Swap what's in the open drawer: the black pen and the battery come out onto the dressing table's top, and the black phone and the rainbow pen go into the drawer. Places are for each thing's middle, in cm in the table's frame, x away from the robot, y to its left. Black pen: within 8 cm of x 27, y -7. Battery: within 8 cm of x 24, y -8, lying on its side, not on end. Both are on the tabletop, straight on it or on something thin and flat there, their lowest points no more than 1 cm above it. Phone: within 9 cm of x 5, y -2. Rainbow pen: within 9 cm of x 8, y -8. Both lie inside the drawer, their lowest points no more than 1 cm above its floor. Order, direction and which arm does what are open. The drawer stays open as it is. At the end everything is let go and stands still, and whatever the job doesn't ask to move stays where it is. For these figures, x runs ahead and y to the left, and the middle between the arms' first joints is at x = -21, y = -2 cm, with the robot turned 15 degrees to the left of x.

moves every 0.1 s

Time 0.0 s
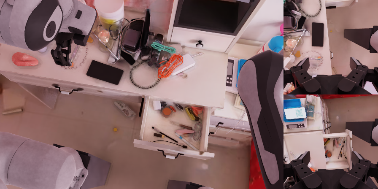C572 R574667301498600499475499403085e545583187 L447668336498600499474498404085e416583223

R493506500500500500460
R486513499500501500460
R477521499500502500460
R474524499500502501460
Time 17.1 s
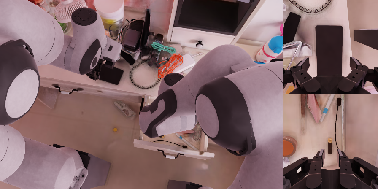C572 R517762294494595471480470407026e545598278 L458730350500600499467499406085e434579282

R499508499
R500505500
R500502501
hold
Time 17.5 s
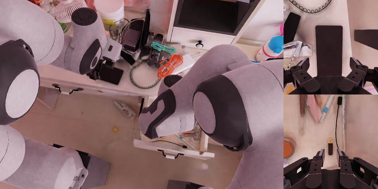C572 R517764294494595471479470407026e544600280 L458730350500600499467499406085e434580282

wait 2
R499511497500500500494 L500506500
R498519495500500500494 L500511500
R498521494500500500495 L500513501
R499514497 L501512502
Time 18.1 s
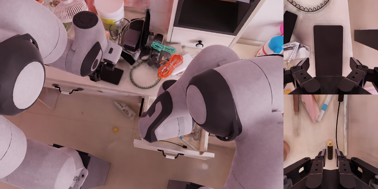C572 R516770292494595471480470407020e543605284 L458734350500600499467499406085e435581286

R500508499 L500511502
R499508498 L500511501
R499508498 L500510501
R499506499 L500507502
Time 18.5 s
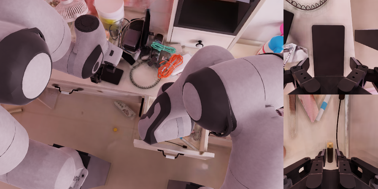C572 R516773291494595471480470407020e542607286 L458738350500600499467499406085e437583290

R500503500 L500506502
L499507502
L499508501
L500505501
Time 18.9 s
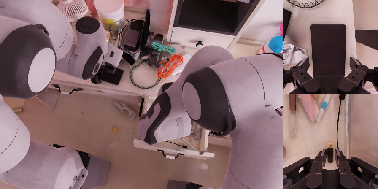C572 R516774291494595471480470407020e542608286 L458741350500600499467499406085e437584292

L500502501
hold
hold
hold
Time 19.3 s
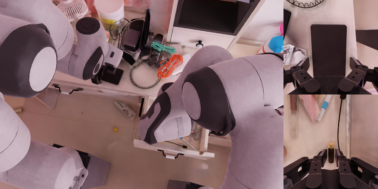C572 R516774291494596471479470407020e542608286 L458741350500600499467499406085e438584293

hold
hold
R500500499500500500480 L500500501501501500460
R500500500500500500480 L500500501501501500460
R500500501500500500483 L500501500500500500460
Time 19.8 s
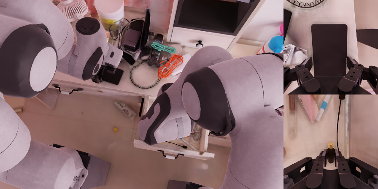C572 R516774291494595471480470407014e541608286 L458741350500600500466500406070e438584292

R500502502500500500486 L500501499500500500460
R501498504500500500487 L500497500500500499460
R501493505501500500487 L500492500500500499460
R501486507501500500487 L500485499500500500460
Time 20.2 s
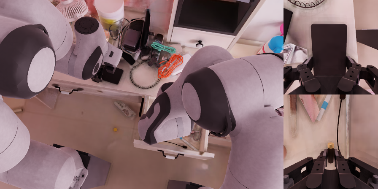C572 R516773292494596471480470407013e542607285 L458739350500600500466500406068e437584291

R502479507 L500479499
R502475506 L500477499
R502476506 L500477500
R501485503 L500486500
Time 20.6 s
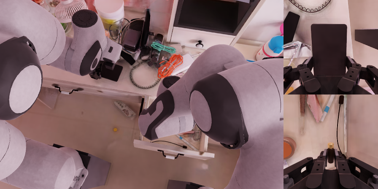C572 R517765294494596471480471407013e543600280 L458731350500600500466500406068e435580283

R500494501 L500495500
hold
hold
R500498502
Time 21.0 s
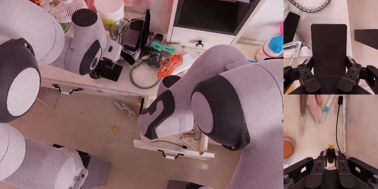C572 R516765294494596471480470407013e544599279 L458731350500600500466500406068e434580282

R500498501
R501498500
R500498500
hold
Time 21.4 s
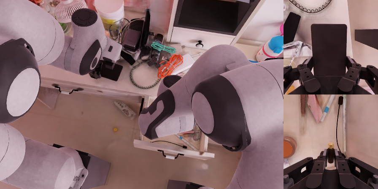C572 R517764294494596471480471407013e544599279 L458730350500600500466500406068e434580282

hold
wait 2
R501490503
R502481506
R503464510
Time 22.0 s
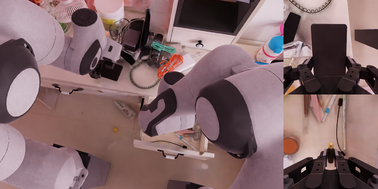C572 R517759296494596471480471407013e545595274 L458730350500600500466500406068e434580282

R503456511
R504453512
R506455513
R511463514502500500490
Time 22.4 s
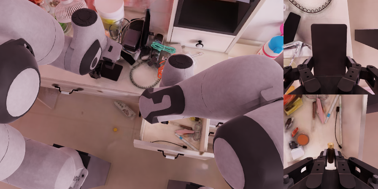C572 R519740302494596472480471406013e547584259 L458730350500600500466500406068e434580282

R514467517504500499490
R520475517505500499490
R523479517505500498490
R529487519506500498490
